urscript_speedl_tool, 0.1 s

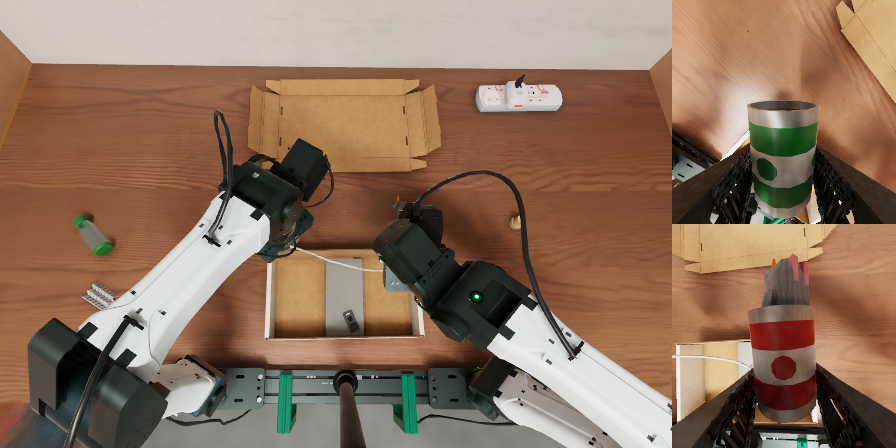R 127 622 158, -6 87 49, 100 6 2, 52. L -93 638 198, -10 99 14, 72 -2 69, 52. Camera 790, 1 95 32, 100 -1 0

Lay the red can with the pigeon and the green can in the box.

speedl(in_tool([-0.074, 0.005, 0.004, 0.01, -0.20, 0.04]), a=5) # right
rq_move(147) # right
speedl(in_tool([-0.069, -0.016, -0.006, -0.15, -0.06, 0.68]), a=5) # left
rq_move(148) # left
